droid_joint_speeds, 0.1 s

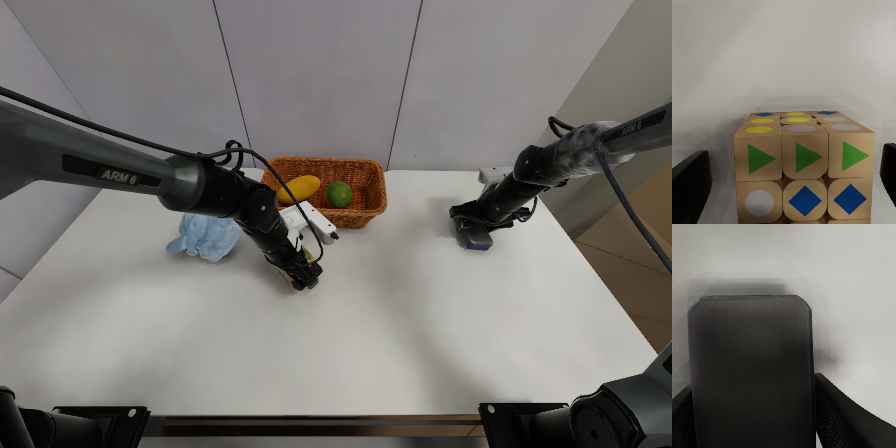R joints -11 116 -62 3 26 -10, 395 -352 21, 25 0 -97, -1 -100 0, 57. L joints -41 108 -57 -9 27 17, 282 56 31, 16 -19 -97, -76 -65 0, 99. Camera 0 -10 483, 66 -3 -75, -1 -100 2

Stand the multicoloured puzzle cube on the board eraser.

[0.00, 0.00, 0.00, 0.00, 0.00, 0.00, 0.84, 0.00, 0.01, 0.00, -0.02, -0.01, 0.01, 0.06]
